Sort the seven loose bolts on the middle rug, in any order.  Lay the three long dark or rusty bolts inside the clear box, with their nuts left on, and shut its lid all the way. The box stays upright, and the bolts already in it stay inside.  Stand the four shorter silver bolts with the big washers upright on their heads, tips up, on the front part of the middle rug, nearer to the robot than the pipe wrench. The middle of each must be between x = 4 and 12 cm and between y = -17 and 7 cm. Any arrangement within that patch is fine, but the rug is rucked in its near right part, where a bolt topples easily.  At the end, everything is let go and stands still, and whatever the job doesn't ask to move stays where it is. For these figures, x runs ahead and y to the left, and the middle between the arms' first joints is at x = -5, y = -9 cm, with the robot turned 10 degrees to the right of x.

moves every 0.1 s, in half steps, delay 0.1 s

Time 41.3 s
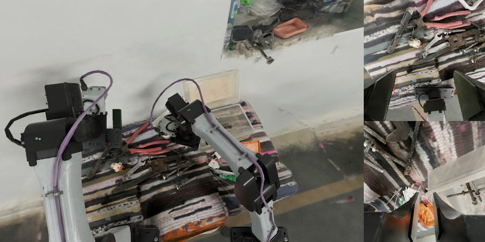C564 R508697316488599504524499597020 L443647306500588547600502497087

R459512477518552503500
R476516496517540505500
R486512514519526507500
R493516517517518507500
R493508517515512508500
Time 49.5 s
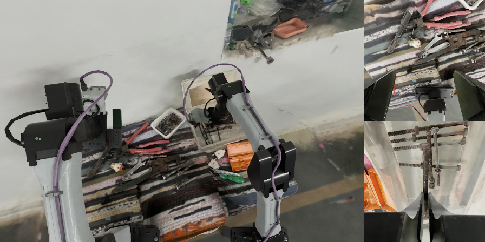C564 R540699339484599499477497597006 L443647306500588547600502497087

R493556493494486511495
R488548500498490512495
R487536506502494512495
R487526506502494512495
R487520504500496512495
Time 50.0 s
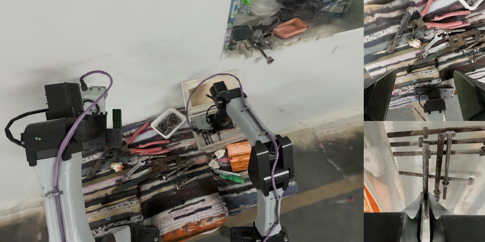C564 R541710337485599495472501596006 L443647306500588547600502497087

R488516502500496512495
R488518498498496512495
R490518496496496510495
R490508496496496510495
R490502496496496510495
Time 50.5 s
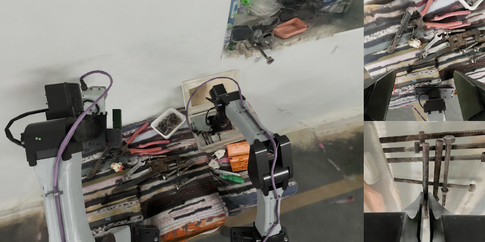C564 R541714338484599496472499596006 L443647306500588547600502497087

R493498495496496510515
R493496493497496508515
R493494493497496508513
R493492491497496508500
R495492491497496508500
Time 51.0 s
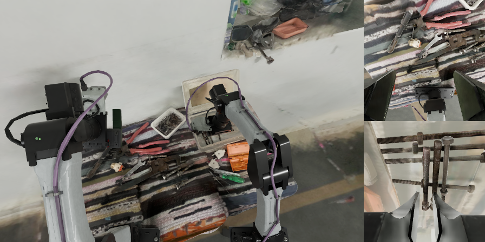C564 R541714338484599497472499596020 L443647306500588547600502497087

R497490491497498506500
R497490491497498506500
R497490491497498506500
R497490491497498506500
R497490491497498506500
R497490491497498506500
R495490491497498506500
R495490491497496506500
R497490491
R499490492
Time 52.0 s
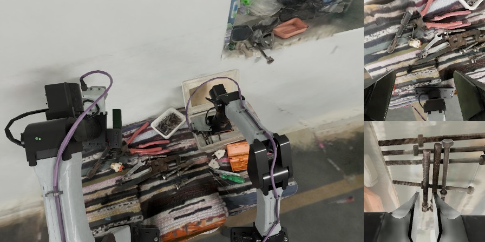C564 R540714338483598496471499596020 L443647306500588547600502497087

R499490492
R499490492
R501490494
R501490494
R500492498
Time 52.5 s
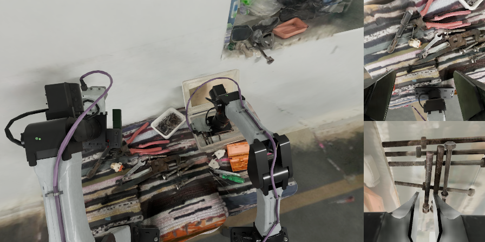C564 R540714337482598495470500595020 L443647306500588547600502497087

R500492500
R502492500
R502492500
R502492500
R502490500
R502492500
R502492500
R502492500
R502444502
R502398502
R484368483500500510500
R472362459497498518500
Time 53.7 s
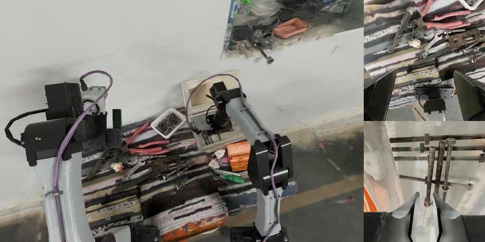C564 R539707338482598494470500595020 L443647306500588547600502497087

R462404423488494524505
R453436412483492530505
R445464412483492532500
R437484409483490534500
R435492415484490534500
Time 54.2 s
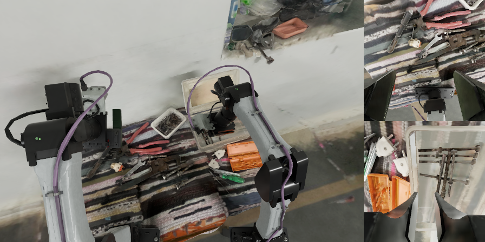C564 R534692326467594488468501595024 L443647306500588547600502497087

R433492423488490535500
R432490432492490537507
R427490438496490540507
R428490444497492542505
R426494444497492542500
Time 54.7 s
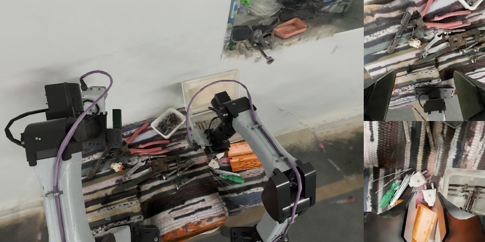C564 R525692307452584474462507592031 L443647306500588547600502497087

R426496446497492544500
R426498446497492542500
R427510450499492542506
R429522452500494540506
R432528459500496538500
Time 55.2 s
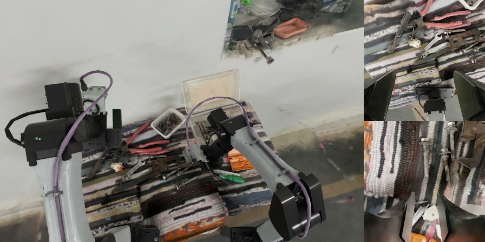C564 R516695292438571465456506590036 L443647306500588547600502497087

R442518481503498533500
R455520503506500525500
R467522517507502519500
R475528516506502513500
R478530513505502509500
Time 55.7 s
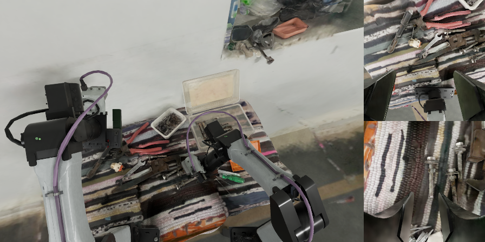C564 R510701286431562463453501588037 L443647306500588547600502497087

R480532513503502509500
R482530511501502506500
R482530509499502506500
R483530507
R485530506497502504500
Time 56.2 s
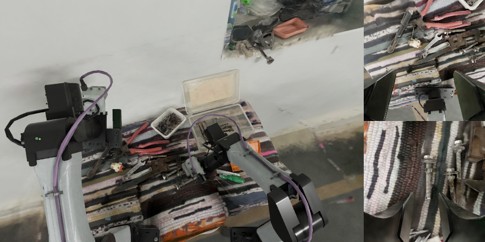C564 R510705287430562464453498588037 L443647306500588547600502497087

R485530506497502504500
R485524506497502504500
R485520506495502503500
R485516506495502503500
R485514504495502503500
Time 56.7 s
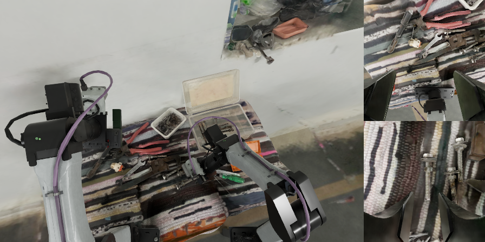C564 R510708287430562465453498588037 L443647306500588547600502497087

R485512506497502504500
R485510504497502504500
R485510504495502503500
R486510502495502503500
R486510502495502503500
R486510502495502503500
R486510502495502503500
R486510502495502503500
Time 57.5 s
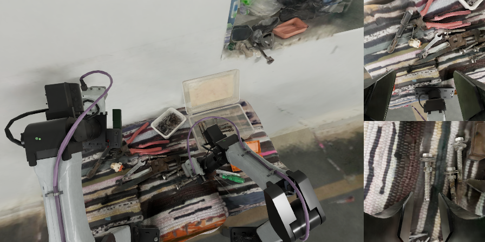C564 R509708287430562465453497588037 L443647306500588547600502497087

R488510502
R493508503
R496504501
hold
hold
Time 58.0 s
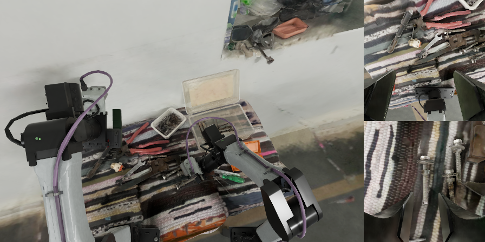C564 R508709288429560464454498589037 L443647306500588547600502497087

hold
hold
R500516498
R500528498
R500534498
R498530502
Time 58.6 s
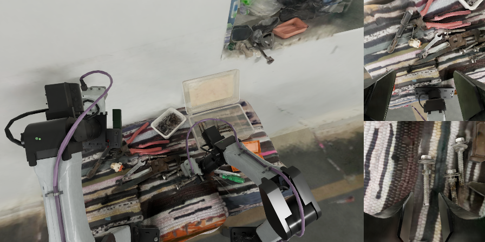C564 R508712287429560464454499589037 L443647306500588547600502497087

R495522505
R495518505
R497518504
R497518504
R498518502
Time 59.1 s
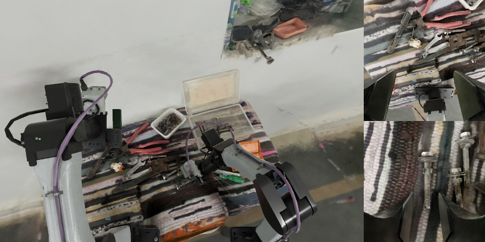C564 R508717287429560464454499589037 L443647306500588547600502497087

R497512504
R499506504
R499502504
hold
hold
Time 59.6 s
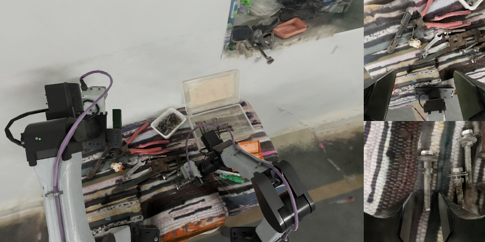C564 R507718287429560464454499589037 L443647306500588547600502497087

hold
hold
R502502502500500498463
R502502500500500498463
R502502502500500500481
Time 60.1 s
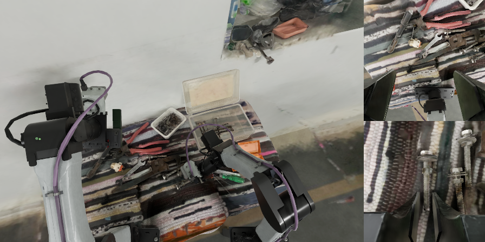C564 R507719287428560464454499589013 L443647306500588547600502497087

R502502500500500500493
R502502500500500498493
R502502500500500498493
R502456500501498494493
R502410500502494490493
R505392497511488480493
R509388493523482471493
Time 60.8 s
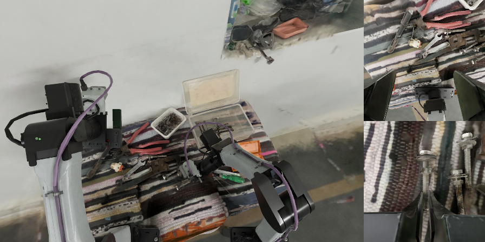C564 R507715287430561462453501588008 L443647306500588547600502497087

R522418479526478462493
R533448473525476455493
R540468476528476452493
R541470482532476452493
R538464490537476455493
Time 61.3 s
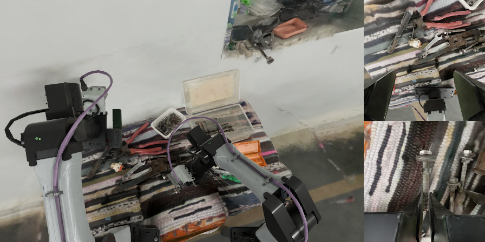C564 R506705283449577462440500580008 L443647306500588547600502497087

R537460496539474458493
R537460498541476458493
R538460500541476458493
R538458500543476458493
R538454502545478461493
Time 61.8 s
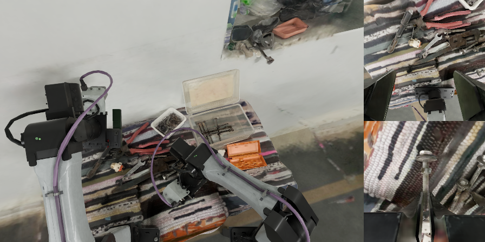C564 R507703278475592469426502567008 L443647306500588547600502497087

R540450504548478463493
R540448506550480465493
R539446508554480468493
R539448510555480470493
R541450511555480472493
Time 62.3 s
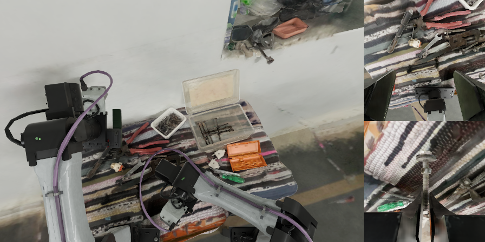C564 R508701273496599488415503553008 L443647306500588547600502497087

R545454511557480473493
R547456511557480473493
R546454513559478475493
R542452515560478479493
R540450516562478481493
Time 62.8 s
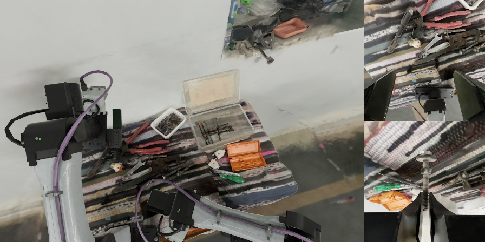C564 R511698269508599514407502538008 L443647306500588547600502497087

R533450519563478484493
R529452523565478486493
R527458524565476488493
R520460525566476492493
R509472530559480499493
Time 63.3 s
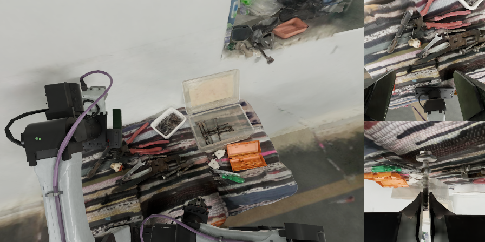C564 R516698266515590541402506521008 L443647306500588547600502497087

R499478532550484506493
R493480533541490511493
R489478531537490512493
R487478528533492511493
R490478527531492509493
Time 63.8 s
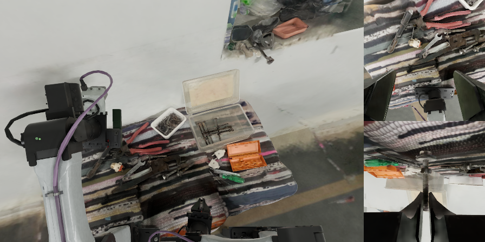C564 R517702266512582556401506513008 L443647306500588547600502497087

R492480525531492507493
R492482525532492505493
R492480523530492505493
R492474525526494504493
R492470523524496504493
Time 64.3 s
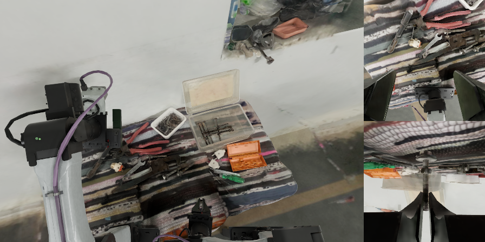C564 R517705267509579560401503510008 L443647306500588547600502497087

R492468523524496504493
R494468523522496501493
R497468522522496501493
R497468522522496501493
R497468522522496501493
